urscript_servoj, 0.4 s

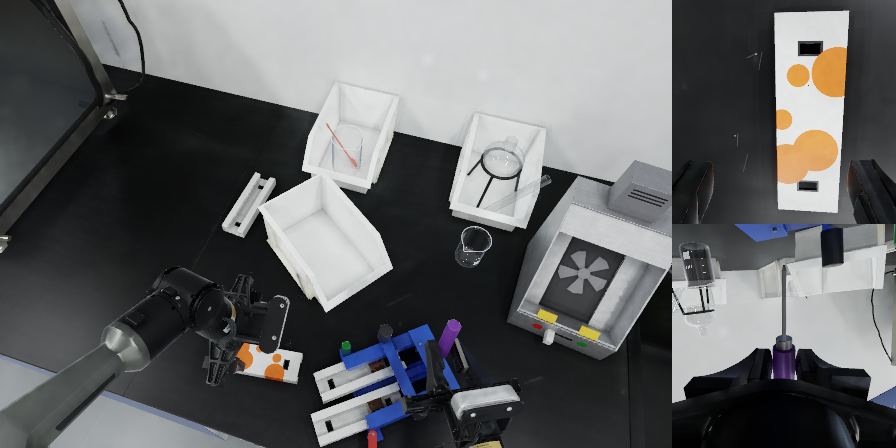R joints 23 101 -35 -5 -54 11, 400 -100 159, 88 47 -10, -46 88 10, 18. L joints -14 102 -71 -6 58 72, 347 197 84, 12 -11 -99, -99 -11 -10, 65. Camera 171 -8 790, 51 16 -84, 30 -95 1
servoj([0.4004, 1.7608, -0.6193, -0.0891, -0.9345, 0.1882]) # right
rq_move(209) # right
servoj([-0.2369, 1.7853, -1.2460, -0.0986, 1.0076, 1.2636]) # left
rq_move(87) # left

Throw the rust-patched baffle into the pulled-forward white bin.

rq_move(255) # right
servoj([-0.2328, 1.8348, -1.2443, -0.1589, 1.0463, 1.2695]) # left
rq_move(84) # left
